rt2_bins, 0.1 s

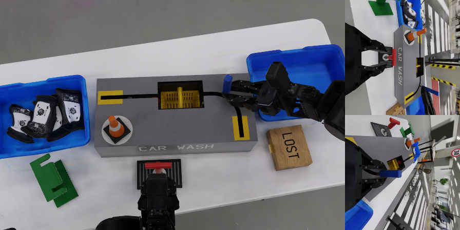R 554 -162 157, 50 68 -54, 80 -59 0, 24. L 331 76 136, 67 -9 -74, -14 -99 -1, 42. Camera 139 71 1118, 36 -6 -93, -16 -99 0

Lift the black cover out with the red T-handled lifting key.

0 131 131 128 128 128 143 255 128 128 128 128 128 128 148
